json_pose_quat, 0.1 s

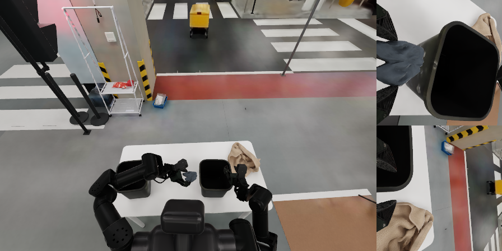R 447 -304 258, 84 1 -55, -4 -100 -8, 48. L 392 -21 228, 17 -59 -79, -96 -26 -1, 71. Camera -51 -27 1299, 64 0 -77, -1 -100 -2
{"right": {"position": [0.447, -0.304, 0.258], "rotation": [0.026, -0.879, 0.035, -0.475], "gripper": 0.048}, "left": {"position": [0.392, -0.021, 0.228], "rotation": [0.194, 0.751, -0.575, 0.260], "gripper": 0.071}}

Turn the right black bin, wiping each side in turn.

{"right": {"position": [0.448, -0.305, 0.246], "gripper": 0.045}, "left": {"position": [0.392, -0.023, 0.228], "rotation": [0.193, 0.753, -0.575, 0.255], "gripper": 0.031}}
